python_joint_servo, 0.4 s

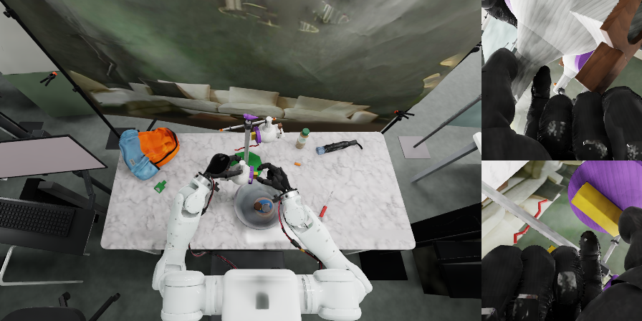R joints -89 -58 62 -119 -5 16 -12, 447 -30 339, 9 100 1, -99 9 11, 30, tips -26 -145 182, -20 -176 177, -14 -128 91, -2 -131 77, 6 -133 70. L joints 83 -66 -83 -119 22 0 -27, 453 46 403, -10 -97 -24, 99 -11 3, 21, tips -30 147 195, -13 165 189, -29 126 96, -17 127 82, -2 122 75. Camera 47 55 1313, 43 -1 -90, -1 -100 0
right.servo_j([-1.551, -1.005, 1.075, -2.072, -0.088, 0.283, -0.208])
right.gripper.move(0.030)
right.move_thumb(-0.026, -0.145, 0.182)
right.move_index(-0.020, -0.176, 0.177)
right.move_middle(-0.014, -0.128, 0.091)
right.move_ring(-0.002, -0.131, 0.077)
right.move_little(0.006, -0.133, 0.070)
left.servo_j([1.443, -1.149, -1.452, -2.079, 0.380, 0.006, -0.477])
left.gripper.move(0.021)
left.move_thumb(-0.030, 0.147, 0.195)
left.move_index(-0.013, 0.165, 0.189)
left.move_middle(-0.029, 0.126, 0.096)
left.move_ring(-0.017, 0.127, 0.082)
left.move_little(-0.002, 0.122, 0.075)

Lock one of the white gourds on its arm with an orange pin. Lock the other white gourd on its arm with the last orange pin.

right.servo_j([-1.514, -0.840, 1.144, -2.007, -0.104, 0.273, -0.096])
right.gripper.move(0.032)
right.move_index(-0.019, -0.176, 0.177)
left.servo_j([1.392, -1.144, -1.511, -1.982, 0.378, 0.004, -0.454])
left.gripper.move(0.000)
